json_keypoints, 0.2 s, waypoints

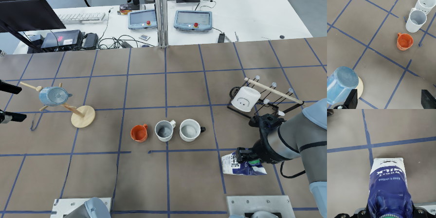R 253 -288 160, -17 6 -98, -11 -99 -5, 45. L 385 356 403, 17 -29 -94, -86 -51 1, 87. Camera 224 -15 697, 41 4 -91, -2 -100 -5
{"right": {"points": [272.9, -295.8, 278.0, 256.4, -255.8, 161.4, 249.6, -320.3, 158.4]}, "left": {"points": [365.5, 391.1, 516.4, 339.2, 329.0, 403.6, 431.6, 383.7, 403.0]}}

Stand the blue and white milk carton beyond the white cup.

{"right": {"points": [273.8, -295.8, 316.5, 255.2, -275.6, 199.0, 252.5, -300.5, 197.8]}, "left": {"points": [365.7, 391.1, 516.5, 339.4, 329.1, 403.6, 431.8, 383.7, 403.1]}}
